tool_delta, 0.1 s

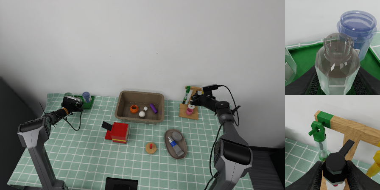R 325 693 575, -22 58 78, 96 1 26, 32. L -426 834 638, 28 45 85, 95 1 -32, 40. Camera 872, 1 76 65, 100 -1 0

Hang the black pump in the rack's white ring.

R495500502500500500468 L500500500500500500460
